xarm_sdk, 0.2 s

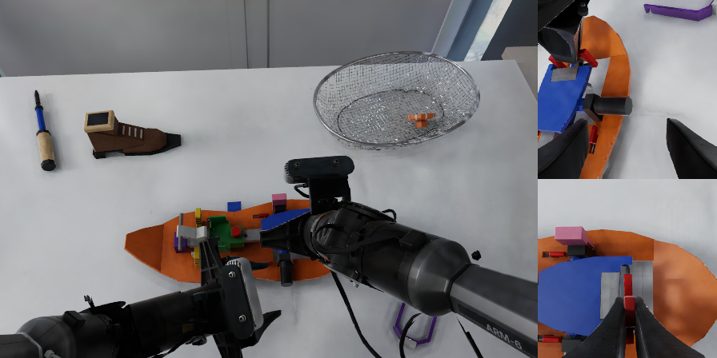R 369 -84 87, 50 3 -86, 7 -100 0, 6. L 288 -6 67, 42 -71 -57, -89 -21 -40, 60. Camera 83 -6 643, 56 -2 -83, -3 -100 0
right.set_servo_cartesian([368.6, -83.6, 87.5, -180.0, -30.3, 3.8])
right.set_gripper_position(55)
left.set_servo_cartesian([288.4, -6.5, 67.3, -144.6, -45.7, -103.9])
left.set_gripper_position(509)

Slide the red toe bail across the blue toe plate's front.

right.set_servo_cartesian([365.7, -86.0, 85.5, -180.9, -29.4, 4.1])
right.set_gripper_position(0)
left.set_servo_cartesian([288.5, -6.4, 67.3, -144.7, -45.8, -103.9])
left.set_gripper_position(512)
